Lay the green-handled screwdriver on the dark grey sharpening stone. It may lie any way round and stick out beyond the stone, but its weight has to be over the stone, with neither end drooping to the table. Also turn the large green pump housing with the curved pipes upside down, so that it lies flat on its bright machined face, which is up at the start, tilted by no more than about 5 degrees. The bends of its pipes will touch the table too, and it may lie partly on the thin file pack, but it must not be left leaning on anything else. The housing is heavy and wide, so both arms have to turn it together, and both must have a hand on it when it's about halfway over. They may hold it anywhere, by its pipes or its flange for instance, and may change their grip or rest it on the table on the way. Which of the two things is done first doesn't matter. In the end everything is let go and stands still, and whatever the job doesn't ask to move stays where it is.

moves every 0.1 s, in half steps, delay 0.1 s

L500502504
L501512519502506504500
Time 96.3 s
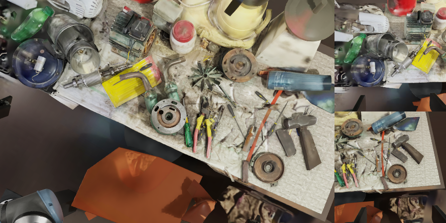C582 R562717213522589539589498455088 L394712292519588544591501458087

L504526540500512506500
L510544565501520513500
L519566592503528516500
L535590613504536520500
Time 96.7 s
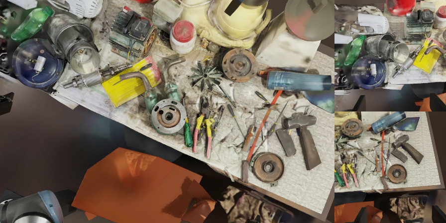C582 R562717213522589539589498455088 L395717299519588543587505452087

L553614630506544524500
L576638639507550527500
L600660640509554531500
L626680634510558533500
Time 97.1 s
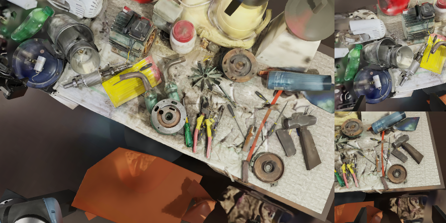C582 R562717213522589539589498455088 L403732316517589542575515436087

L606644596508544525500
L624656582511546526500
L638670565511548526500
L661690553514552529500
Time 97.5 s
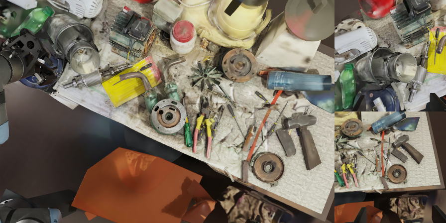C582 R562717213522589539589498455088 L418751327516589542558526423087

L632654535512542523500
L640662519512542523500
L643664500512542523500
L651674482514546522500
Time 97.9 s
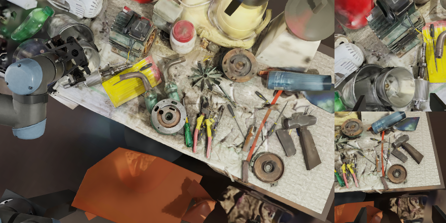C582 R562717213522589539589498455088 L435771331515589544540535416087

L651674467514546522500
L642664455513544521500
L622644449512538519500
L599618452511530515500
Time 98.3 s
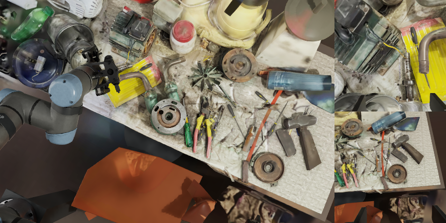C582 R562717213522589539589498455088 L451789327515588546523542412087

L570586460509522511500
L545556472505514507500
L525532483504508505500
L513516490
